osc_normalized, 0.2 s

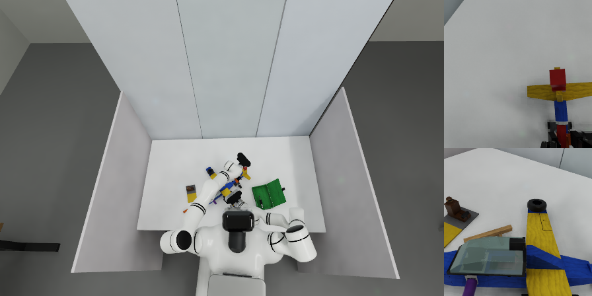R 324 27 62, 54 37 -75, 59 -80 3, 50. L 439 -25 100, 21 -10 -97, -79 -60 -11, 23. Camera -90 41 1522, 46 2 -89, 0 -100 -2

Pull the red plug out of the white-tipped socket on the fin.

[0.000, 0.000, 0.000, 0.000, 0.000, 0.000, 0.76, 0.005, 0.002, -0.013, 0.002, -0.002, -0.004, 0.24]
